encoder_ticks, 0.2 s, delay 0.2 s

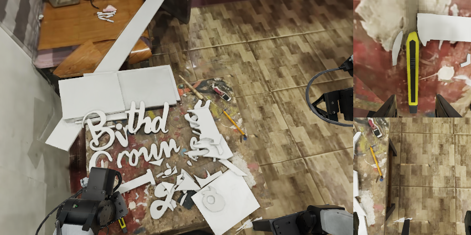R joints -13 76 99 -85 -7 -12, 269 -354 322, 49 1 -87, 1 -100 0, 98. L joints -18 68 41 -58 -2 -33, 179 258 72, 9 1 -100, 25 -97 1, 37. Camera 96 83 803, 42 -10 -90, -23 -97 0
1897,2911,3175,1084,1972,1913,98,1838,2822,2511,1390,2022,1678,37

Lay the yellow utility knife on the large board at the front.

1897,2911,3175,1084,1972,1913,98,1843,2875,2419,1522,2024,1688,36
